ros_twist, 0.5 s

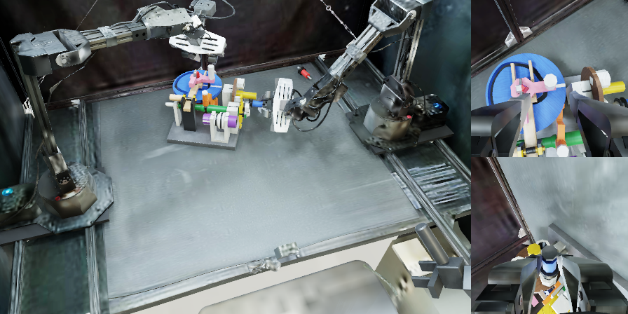R 139 -109 91, 79 25 -55, -61 29 -74, 17. L 238 34 214, 47 -33 -82, -58 -82 0, 40. Camera -712 228 864, 64 -19 -74, -29 -96 0

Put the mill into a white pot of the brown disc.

right_twist: {linear: {x: 0.005, y: 0.008, z: 0.000}, angular: {x: 0.00, y: 0.00, z: 0.00}}
right_gripper: {position: 0.000}
left_twist: {linear: {x: 0.000, y: 0.000, z: 0.000}, angular: {x: 0.00, y: 0.00, z: 0.00}}
left_gripper: {position: 0.040}
